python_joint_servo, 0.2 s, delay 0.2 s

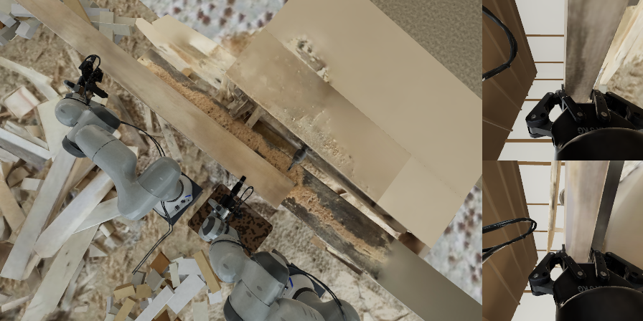R joints 88 55 4 -109 -94 88 74, 249 156 26, 100 7 0, 0 -1 -100, 53. L joints 88 80 2 -56 -107 103 49, 248 1184 26, 94 34 1, 1 0 -100, 53. Camera 196 127 1094, 11 9 -99, 63 -78 0
right.servo_j([1.539, 0.952, 0.066, -1.899, -1.647, 1.535, 1.285])
right.gripper.move(0.053)
left.servo_j([1.531, 1.402, 0.030, -0.973, -1.871, 1.800, 0.852])
left.gripper.move(0.053)

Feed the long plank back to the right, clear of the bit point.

right.servo_j([1.539, 0.959, 0.065, -1.887, -1.648, 1.536, 1.280])
right.gripper.move(0.013)
left.servo_j([1.530, 1.387, 0.032, -0.993, -1.869, 1.804, 0.853])
left.gripper.move(0.012)
